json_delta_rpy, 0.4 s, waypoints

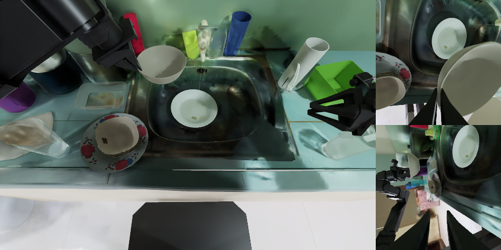R 439 -276 198, 31 87 -37, -12 -35 -93, 23. L 558 143 213, 12 -35 -93, 32 -87 37, 4. Base. Camera 221 22 511, 49 -2 -87, -1 -100 1

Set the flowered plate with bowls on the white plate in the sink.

{"right": {"position": {"x": 13.4, "y": 143.2, "z": -36.6}, "rotation": {"roll": 3.0, "pitch": -1.5, "yaw": 13.8}, "grip": 0.24}, "left": {"position": {"x": 0.1, "y": 0.0, "z": -0.1}, "rotation": {"roll": -0.1, "pitch": 0.1, "yaw": 0.0}, "grip": 0.00}, "base": {"forward": -0.1, "left": -0.1, "turn_left": 0.0}}
